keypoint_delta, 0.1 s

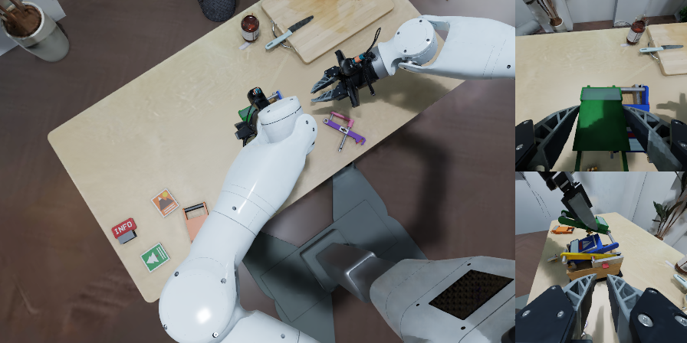R 156 770 334, -78 59 -20, -25 1 97, 14. L -4 755 264, -23 89 40, 88 0 48, 66. Camera 903, 0 99 17, 100 0 0

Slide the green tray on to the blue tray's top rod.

R500500500499500505501500496 L506500503496500499504500503
